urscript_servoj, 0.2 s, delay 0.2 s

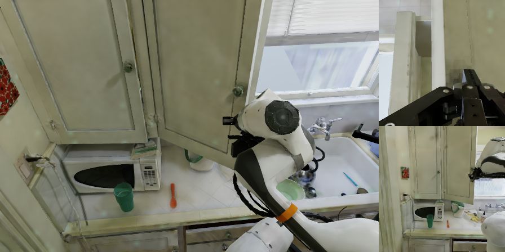R joints -2 -81 -9 -149 -33 118 30, 276 -163 598, 66 -44 -61, 57 82 2, 0. Camera -132 365 1077, 62 -49 -61, -62 -78 0
servoj([-0.0401, -1.4052, -0.1521, -2.6040, -0.5691, 2.0589, 0.5178])
rq_move(254)

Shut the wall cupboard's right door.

servoj([-0.0307, -1.2620, -0.3147, -2.5522, -0.6529, 2.1824, 0.4489])
rq_move(255)
